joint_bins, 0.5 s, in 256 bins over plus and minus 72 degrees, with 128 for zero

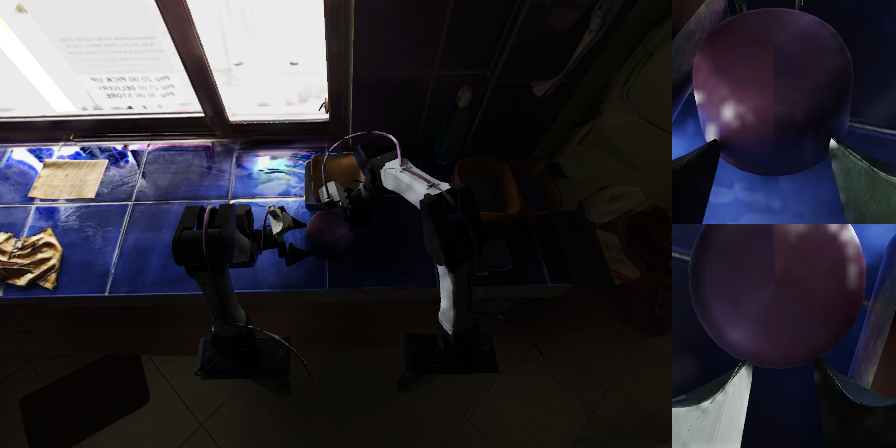R joints 24 117 87 -52 -38 -77, 339 -13 65, -15 61 -78, 97 25 1, 47. L joints 2 113 29 46 75 37, 307 103 29, 24 -96 -16, -97 -24 -1, 84. Camera -175 18 983, 48 0 -88, -2 -100 -1

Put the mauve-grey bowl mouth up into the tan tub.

128 128 127 128 128 128 140 128 128 128 129 128 128 247
